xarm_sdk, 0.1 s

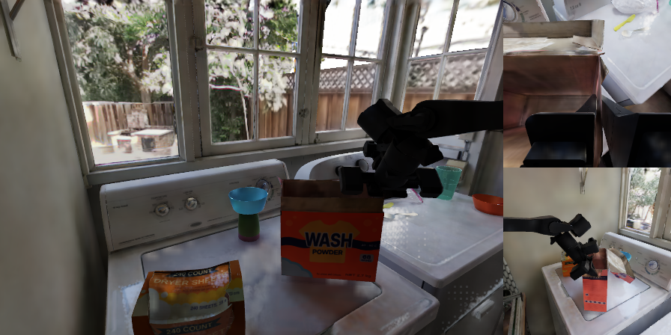R 417 -73 230, 49 -37 -79, -58 -82 2, 1. Camera 86 418 462, 85 -43 -30, -45 -89 0
arm.set_servo_cartesian([417.5, -72.6, 229.9, 178.3, -38.1, -34.3])
arm.set_gripper_position(14)

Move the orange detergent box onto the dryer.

arm.set_servo_cartesian([409.5, -123.1, 236.0, 178.3, -38.5, -38.3])
arm.set_gripper_position(0)
